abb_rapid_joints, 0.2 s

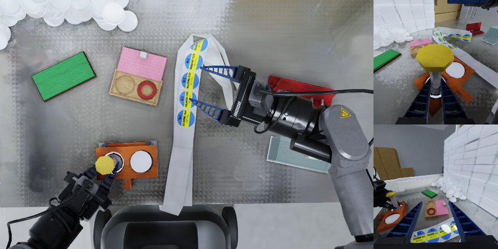R joints -25 -44 25 -73 39 -56 -16, 436 -85 171, 33 94 -9, 94 -34 0, 67. L joints 25 45 -33 -118 -55 1 17, 264 126 43, 74 -53 -42, -58 -81 1, 20. Camera 315 -28 839, 6 -4 -100, -1 -100 4
T_ROB_R: MoveAbsJ [-24.6,-43.8,25.3,-72.7,38.6,-56.0,-15.8], vmax, fine, tool0;
T_ROB_R: g_MoveTo 67.1;
T_ROB_L: MoveAbsJ [24.6,45.2,-32.9,-118.1,-55.4,1.1,17.5], vmax, fine, tool0;
T_ROB_L: g_MoveTo 19.8;

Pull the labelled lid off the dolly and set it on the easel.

T_ROB_R: g_MoveTo 68.4;
T_ROB_L: MoveAbsJ [24.5,45.4,-33.0,-118.2,-55.2,1.3,17.4], vmax, fine, tool0;
T_ROB_L: g_MoveTo 0.0;
